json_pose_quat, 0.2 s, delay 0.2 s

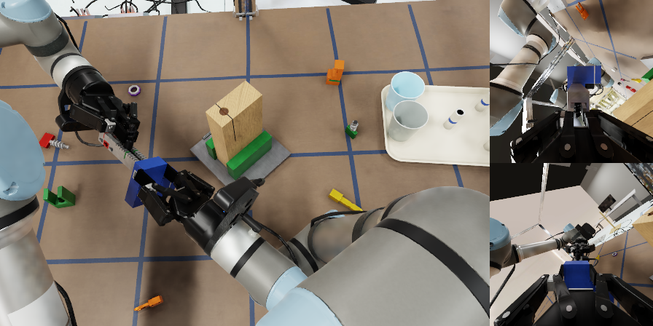R 420 157 238, 67 74 6, 55 -45 -71, 55. L 489 204 247, -76 -65 8, 44 -60 -67, 17. Camera 170 -22 809, 41 3 -91, -2 -100 -4
{"right": {"position": [0.420, 0.157, 0.238], "rotation": [0.526, -0.685, -0.014, -0.504], "gripper": 0.055}, "left": {"position": [0.489, 0.204, 0.247], "rotation": [0.010, -0.509, -0.446, 0.736], "gripper": 0.017}}

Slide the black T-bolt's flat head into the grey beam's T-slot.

{"right": {"gripper": 0.013}, "left": {"position": [0.484, 0.200, 0.247], "rotation": [0.009, -0.508, -0.446, 0.737], "gripper": 0.000}}
